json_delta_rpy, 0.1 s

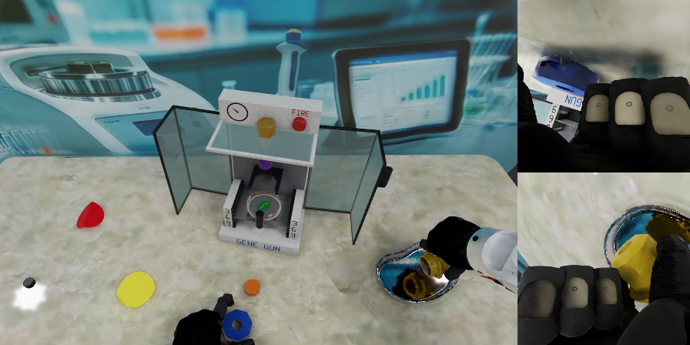R 440 -433 66, 4 -25 -97, -99 -16 0, 44, tips -44 -95 214, -42 -161 211, -15 -109 143, -2 -110 132, 8 -111 124. L 311 41 7, 35 -68 -64, 88 47 -1, 74, tips -50 84 211, -51 180 210, -10 112 139, 3 112 130, 13 114 120. Camera 74 -14 715, 70 0 -72, -1 -100 0

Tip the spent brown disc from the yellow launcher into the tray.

{"right": {"position": {"x": -1.2, "y": 0.0, "z": -0.6}, "rotation": {"roll": -1.8, "pitch": 0.0, "yaw": -0.2}, "grip": 0.28}, "left": {"position": {"x": 0.7, "y": -0.4, "z": 0.4}, "grip": 0.82}}
